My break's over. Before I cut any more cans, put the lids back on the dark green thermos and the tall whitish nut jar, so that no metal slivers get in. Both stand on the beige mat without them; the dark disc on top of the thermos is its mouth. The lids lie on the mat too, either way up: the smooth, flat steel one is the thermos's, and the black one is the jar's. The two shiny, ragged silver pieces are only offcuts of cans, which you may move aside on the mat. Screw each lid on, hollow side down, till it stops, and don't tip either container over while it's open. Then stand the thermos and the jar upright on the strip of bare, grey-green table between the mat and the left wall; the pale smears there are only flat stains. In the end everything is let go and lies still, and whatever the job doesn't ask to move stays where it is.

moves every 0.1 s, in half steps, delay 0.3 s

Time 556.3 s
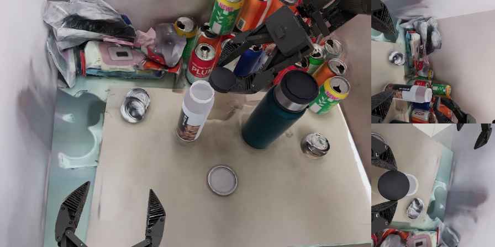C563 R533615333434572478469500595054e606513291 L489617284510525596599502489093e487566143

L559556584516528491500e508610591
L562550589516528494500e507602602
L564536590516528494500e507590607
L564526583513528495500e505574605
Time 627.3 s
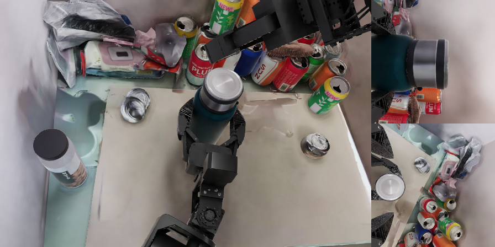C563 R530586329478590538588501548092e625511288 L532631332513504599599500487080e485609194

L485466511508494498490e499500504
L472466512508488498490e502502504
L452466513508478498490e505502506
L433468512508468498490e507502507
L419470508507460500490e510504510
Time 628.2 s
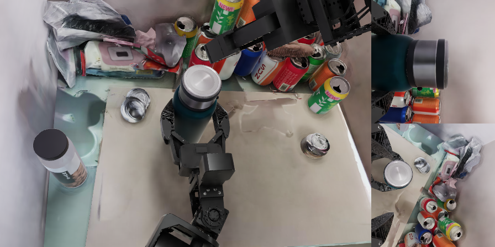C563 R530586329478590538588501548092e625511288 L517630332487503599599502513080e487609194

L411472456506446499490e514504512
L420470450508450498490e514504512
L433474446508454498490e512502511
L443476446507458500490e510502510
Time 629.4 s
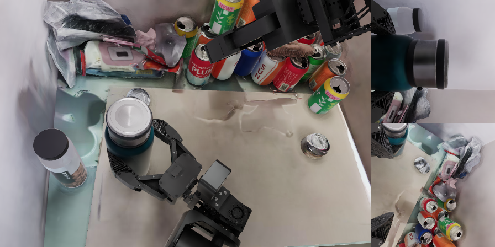C563 R530586329478590538588501548092e625511288 L484628309422502562562503578080e492610197

L492482504506498499490
L492482504506498499490
L492480502506498499490
L492482502507496500490
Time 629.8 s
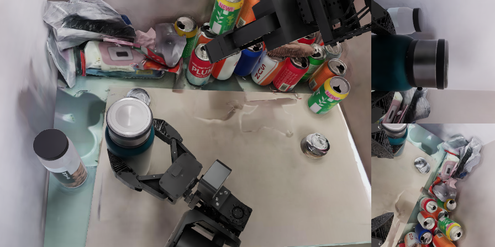C563 R530586329478590538588501548092e625511288 L484628309421502562562502579080e492610197

L492482502507496500490
L492482504506498499490
L492480504506498499490
L492480502506498499490
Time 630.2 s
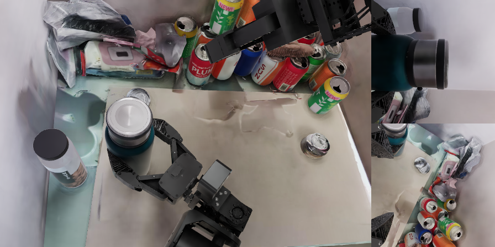C563 R530586329478590538588501548092e625511288 L484628309421502562562502579080e492610197

L492482502506496499490
L492482502507496500490
L475486526506496502490e497504522
L432490582507494505490e488508567
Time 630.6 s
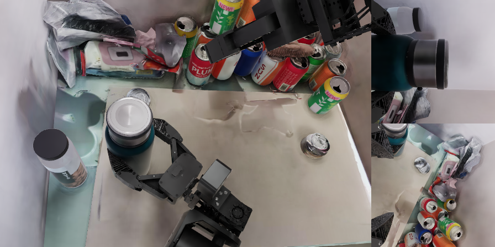C563 R530586329478590538588501548092e625511288 L484628309422502562562502578080e492610197

L372486640507488505490e480510617
L329472664508482503490e475500646
L329460647508478498490e476490641
L375468593507482497490e482486600
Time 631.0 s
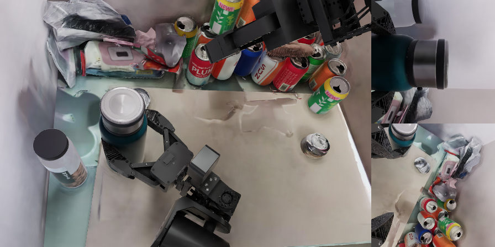C563 R530586329478590538588501548092e625511288 L477631319421502561561504579080e491611204

L439466543508490498490e491492548
L479474512507496500490
L493480503506498499490
L493480503506498499490
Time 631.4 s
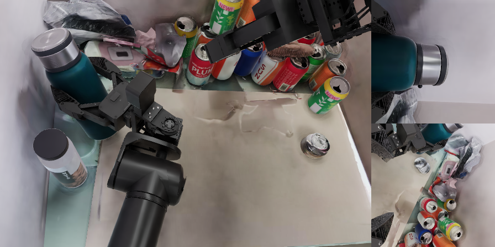C563 R530586329478590538588501548092e625511288 L451629342415502553553502585080e487610226

L493478503507498500490
L492478502507498500490
L492478502507498500490
L492478502507498500490
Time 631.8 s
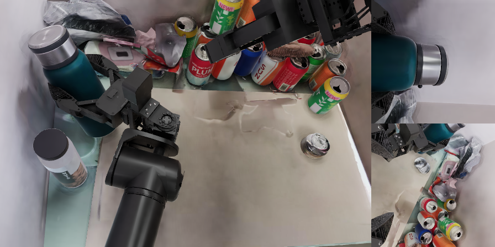C563 R530586329478590538588501548092e625511288 L450629343415502553553502585080e487609227

L492478502507498500490
L492478502506496502490
L492478502504496501490
L493478503506498499490
L493476503508498498490
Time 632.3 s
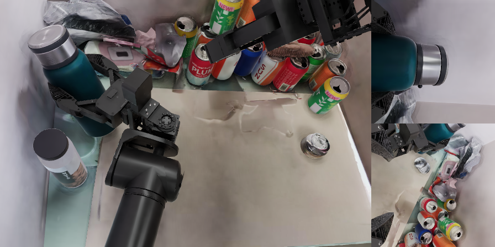C563 R530586329478590538588501548092e625511288 L450629343415502553553502585080e487609227

L492476502507498500490
L493478500507496500490
L493478500507496500490
L492478502507498500490
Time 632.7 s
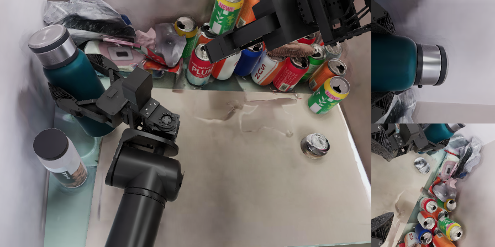C563 R530586329478590538588501548092e625511288 L450629343415502553553502585080e487609227

L491478503506498502490
L492478502506498502490
L492478502507498500490
L492476502507496500490
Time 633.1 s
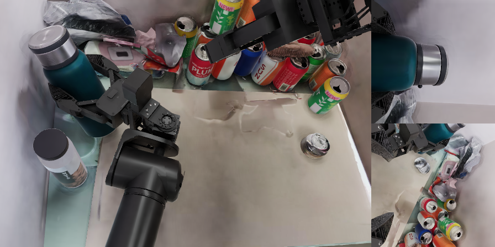C563 R530586329478590538588501548092e625511288 L450629343415502553553502585080e487609227

L492478502506496499490
L493478503506498499490
L493476503507498500490
L492476502507498500490
L492478502507496500490
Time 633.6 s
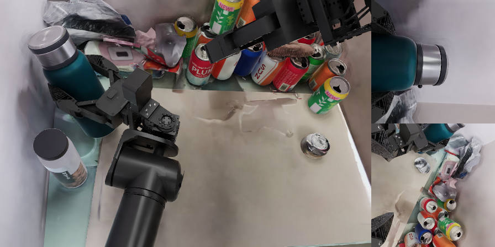C563 R530586329478590538588501548092e625511288 L450629343415502553553503585080e487609227

L492478502507496500490
L492478502507498500490
L492476502507498500490
L492476502507498500490
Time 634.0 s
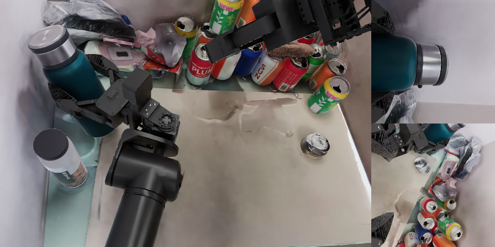C563 R530586329478590538588501548092e625511288 L450629343415502553553502585080e487609227

L492476502507498500490
L492476502507496500490
L495480487507496500490
L498484474507498500490
L498492474
L496498481e475498495
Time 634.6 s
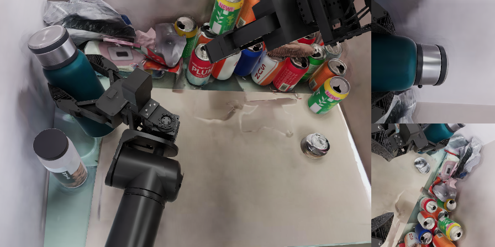C563 R530586329478590538588501548092e625511288 L450629343415502553553502585080e487610226

L494502491504496501490e474496509
L493504503
L501502498
L508500491
